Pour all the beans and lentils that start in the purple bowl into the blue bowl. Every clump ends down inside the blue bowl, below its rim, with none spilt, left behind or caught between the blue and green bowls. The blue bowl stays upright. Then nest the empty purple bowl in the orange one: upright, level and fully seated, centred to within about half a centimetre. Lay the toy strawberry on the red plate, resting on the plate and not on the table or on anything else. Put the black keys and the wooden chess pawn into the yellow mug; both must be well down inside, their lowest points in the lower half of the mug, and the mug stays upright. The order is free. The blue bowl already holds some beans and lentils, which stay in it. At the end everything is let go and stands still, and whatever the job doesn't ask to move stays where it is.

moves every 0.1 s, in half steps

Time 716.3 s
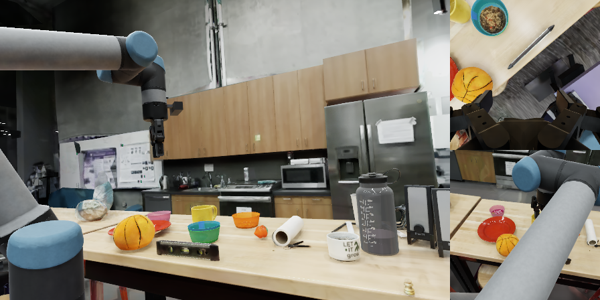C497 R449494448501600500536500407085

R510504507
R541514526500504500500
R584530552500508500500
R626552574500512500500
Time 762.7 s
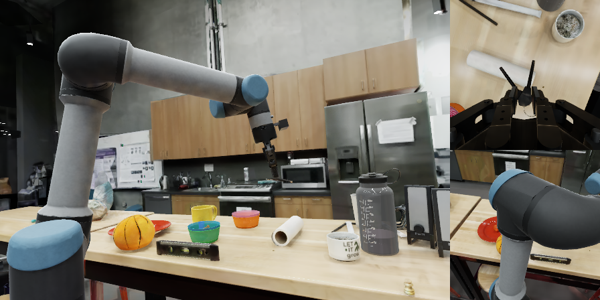C497 R540514461518598499484502401020

hold
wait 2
R491506514503502504490
R467518544509506513490
R430534589516514526490
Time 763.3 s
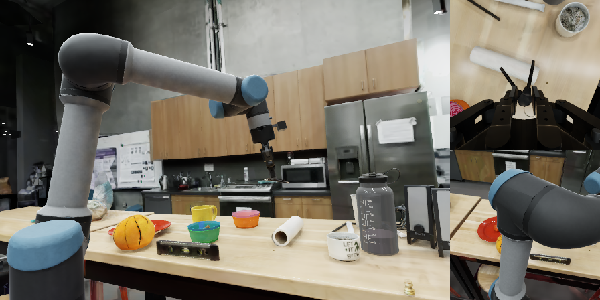C497 R537516466514599502482504402020

R391548629523520540490
R356552655524528552490
R329550664522534560490
R312540663514538567490
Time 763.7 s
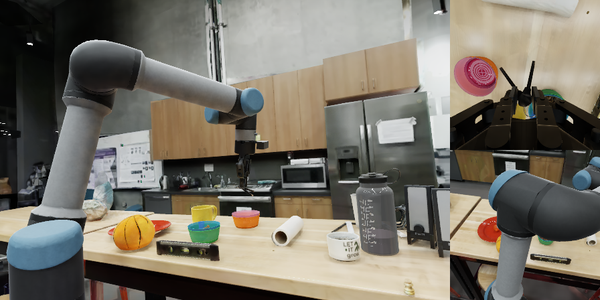C497 R511523493484597516462509408020

R308528649507538568490
R315516630499536566490
R338510606494532559490
R373504579491526547490
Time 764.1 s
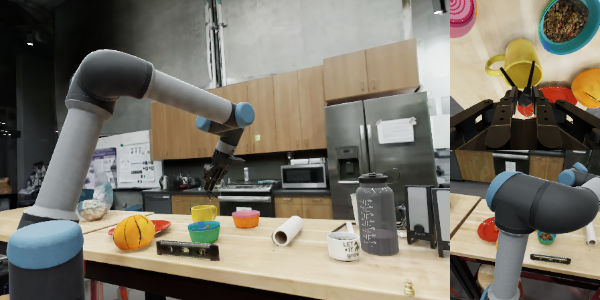C497 R479525515453585524443490419020

R421504548492516530490
R464504520496506513490
R491506505
R500506500
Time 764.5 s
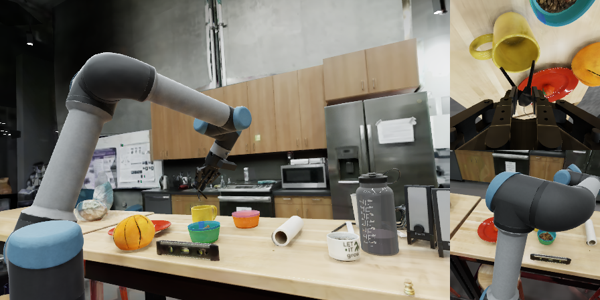C497 R472525519446581524440483422020

R500506500
R500506500
R500504500
R500504500
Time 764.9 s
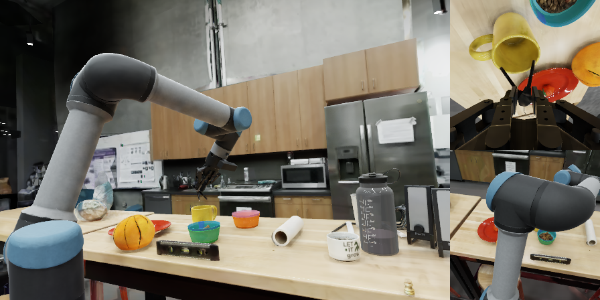C497 R472526519446581524440483422020

hold
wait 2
R502544501
R503620499
R502650496
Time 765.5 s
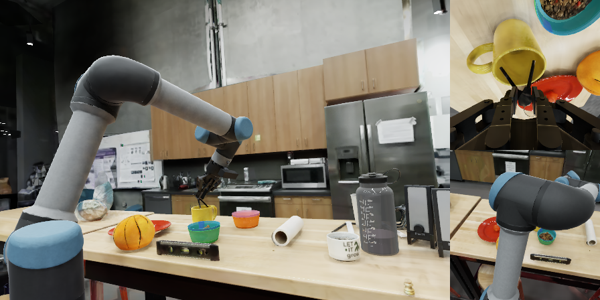C497 R472538520446581524440483422020

R500600496
R500532496
hold
hold
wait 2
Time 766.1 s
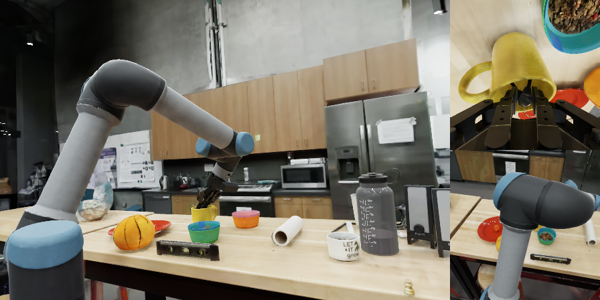C497 R472546519446581524440483422020

R501500498500500500514
R500498500
hold
R500498500500500500496
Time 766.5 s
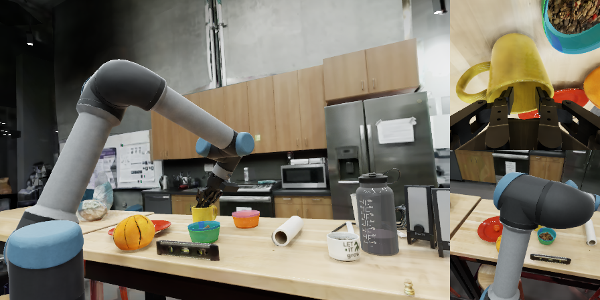C497 R472546519446581524440483422031

R500490500500500500492
R500482500500500500492
R500476500500500500510
R502476501500500500509
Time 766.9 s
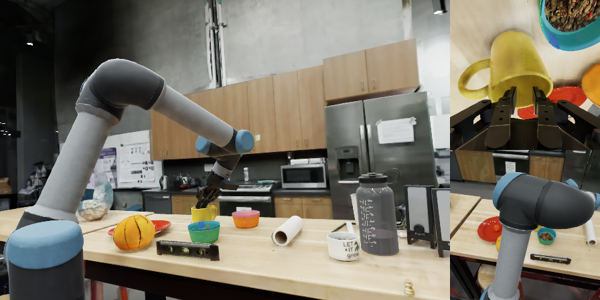C497 R472544519445580523440482422027

R502474501501500498509
R503472504
R501472503
R501472503
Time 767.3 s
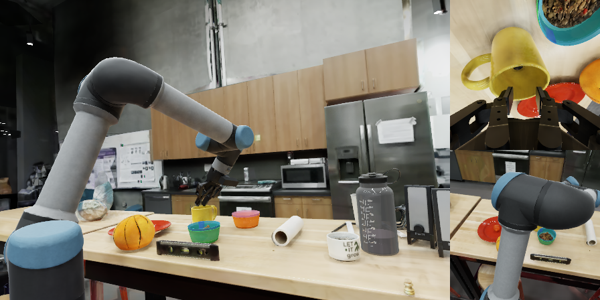C497 R472540519445581523440482422032

R501480503
R501488503
R501494503
R501494503
R501494503
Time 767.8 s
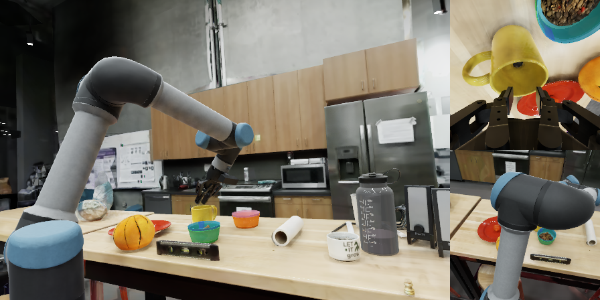C497 R472539519446581524440483422032

R499496502
R500496500
hold
hold
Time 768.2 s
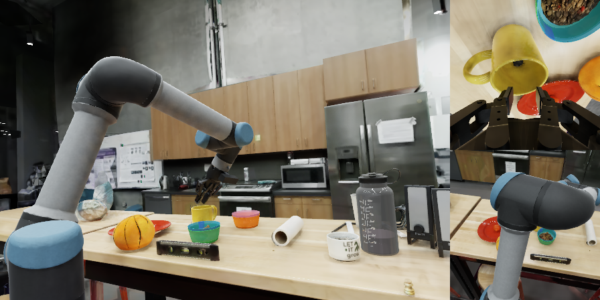C497 R472538519446581524440483422032

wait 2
R529494467497506496500
R580486403491516491500
R598482376487522489500
R563490415490514493500
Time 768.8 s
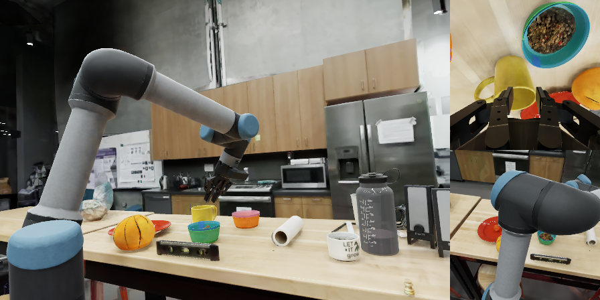C497 R484536504452584524433482428032

R518498473496506498500
hold
hold
hold
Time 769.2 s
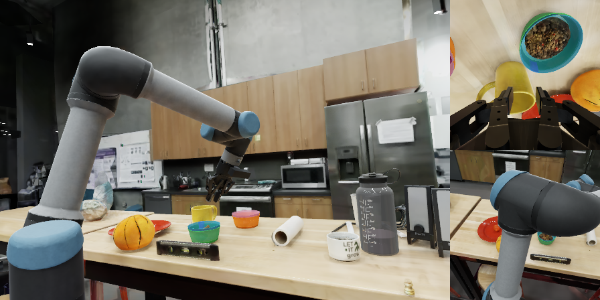C497 R485535503453585524432482429032

hold
R521506488498502499500
R582514460495510491500
R663526410491522482500
R741536352485536475500
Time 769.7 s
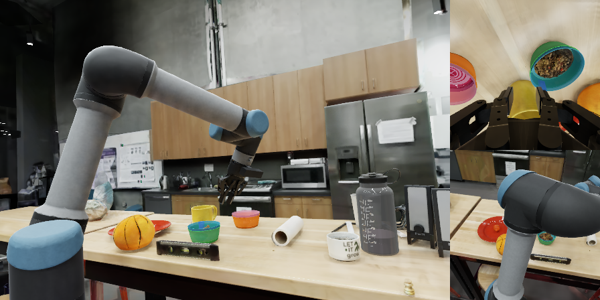C497 R503538493461589525425485436032

R673526386488526483500
R695530345485532481500
R718532288480538477500
R695528308483534481500
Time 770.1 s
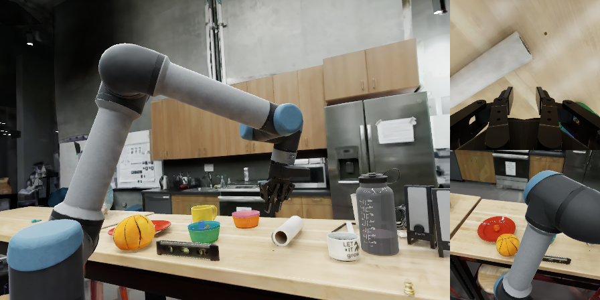C497 R541543461479595522411490455032

R676526279480536481500
R669526238476540482500
R648522263477536484500
R612518270477532487500
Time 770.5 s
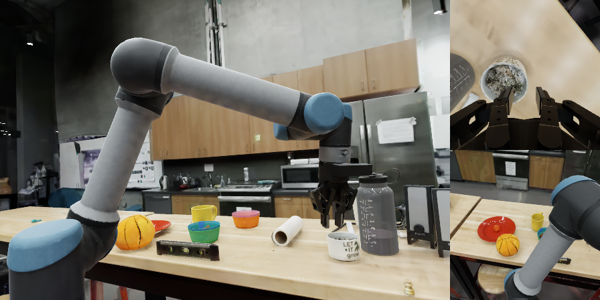C497 R568546421493599512403496476032

R587516269478532490500
R577514295483530489500
R545510346487522494500
R525508403491514496500
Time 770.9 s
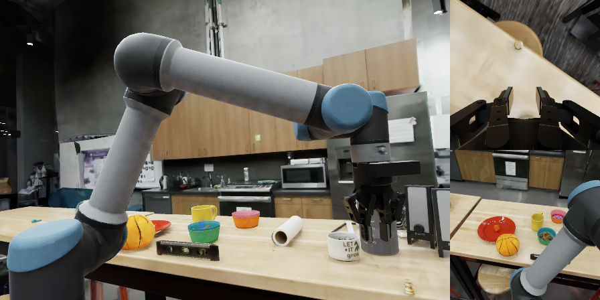C497 R579548388500600502400500493032

R520508418492510498500
R506504478
R503506499
R503506499
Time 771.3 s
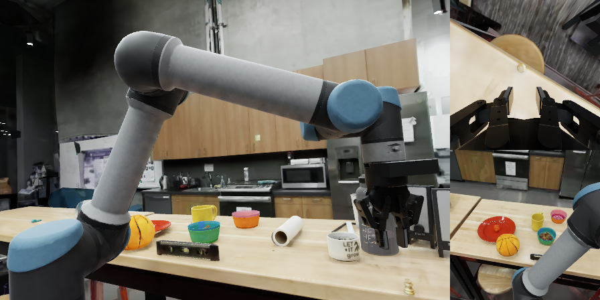C497 R580548382500600500400500495032

R503506499
R503506499
hold
hold
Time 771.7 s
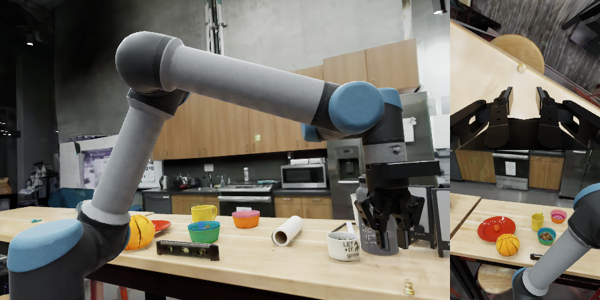C497 R581549381500600500400500495032

hold
hold
R504528487
R512580466
R512604457
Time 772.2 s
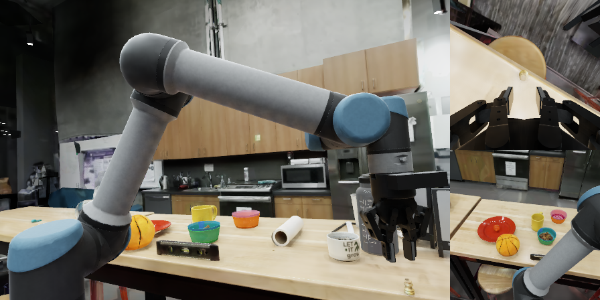C497 R582553379500600500400500495032

R505572471
R498524490
hold
hold
hold
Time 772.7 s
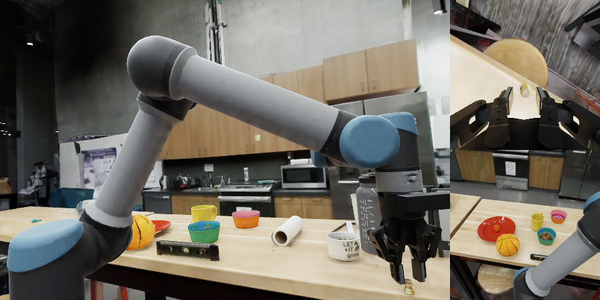C497 R583562376500600500400500495032

R497502501500500500468
R498500499500500500468
R500500500500500500469
R500498500500500500483
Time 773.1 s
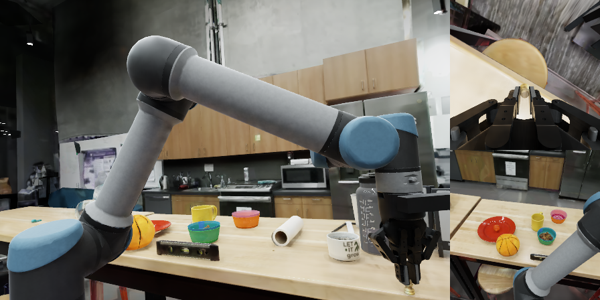C497 R582562376500600500400500495012

R500498500500500500488
R500500500500500500488
R500500500500500500488
hold
R487464523500496500490
R453392570500484500490
R416328615500474500490
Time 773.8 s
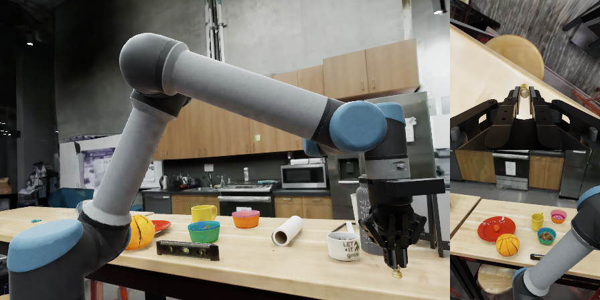C497 R580556380499600500400499493012

R413340607500474500490
R449412560501486498490
R483474516
hold
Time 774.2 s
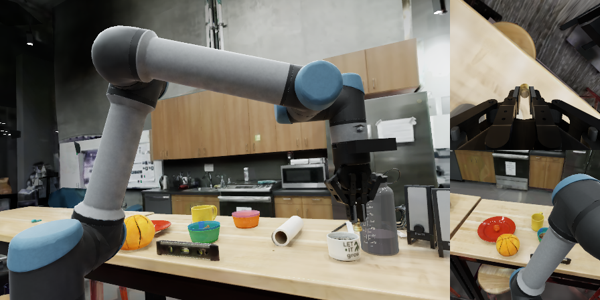C497 R569536393500600500402500482012

hold
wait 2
R498498517500496500490
R492498558500488500490
R479496621500478500490
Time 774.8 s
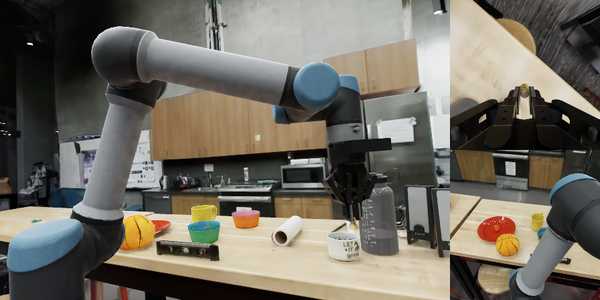C497 R568536399500600500403500477012

R460494683500466500490
R434492733500456500490
R404490767500448500490
R368488787500442500490
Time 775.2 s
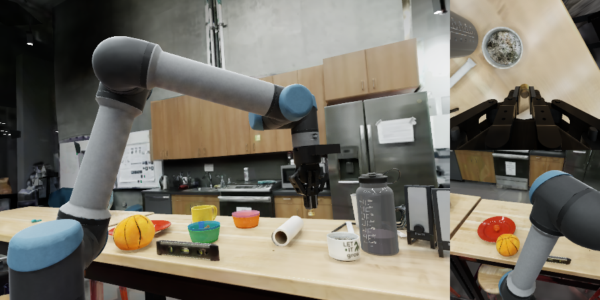C497 R555535440499600500413500451012

R405492687500462500490
R382490685499460497490
R349490698501454498490
R361490677500460500490
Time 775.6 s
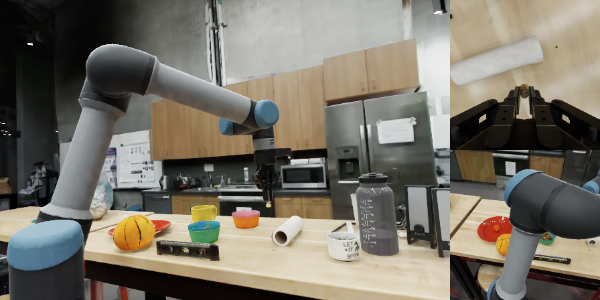C497 R531534477500600500430500429012

R349492656500460500490
R323490654500458500490
R343492637501462498490
R347492610500466500490
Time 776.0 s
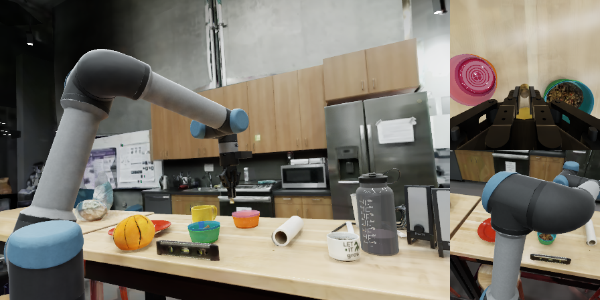C497 R503533502500600500448500415012

R341492599500466500490
R298492613500458500490
R344492578501468498490
R400492545501480498490
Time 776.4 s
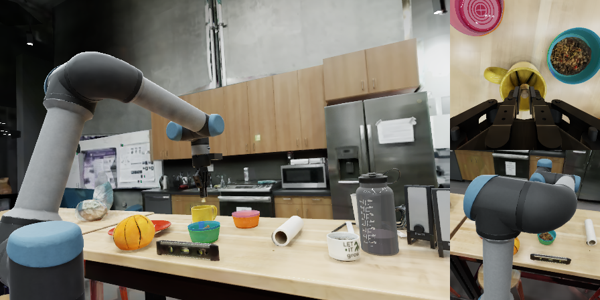C497 R474532518500600500468500405012

R455496520500490500490
R488498506
hold
hold
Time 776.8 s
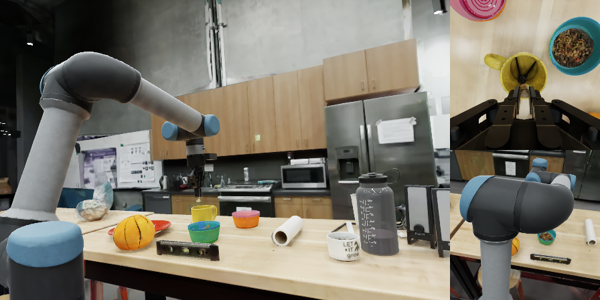C497 R470532519500600500470500405012

hold
R508542502
R518618500
R521650494
R512602493
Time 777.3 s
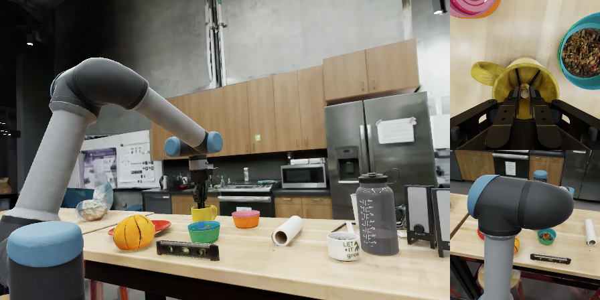C497 R473549519500600500470500405012

R504536495
R501506498
R501506498
R501506498
R501506498
R501504498
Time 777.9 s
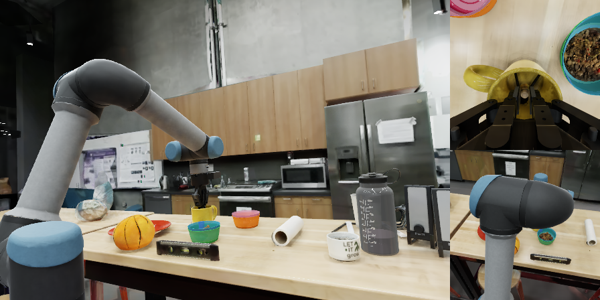C497 R473551519500600500470500405012

hold
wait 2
R500502500500500500514
hold
R500500500
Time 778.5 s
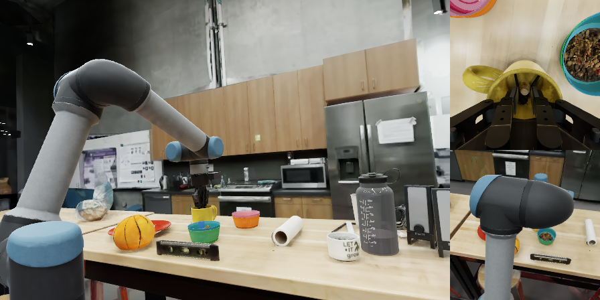C497 R473551519500600500470500405020

R500498500500500500496
R500490500500500500494
R500480500500500500494
R499472502
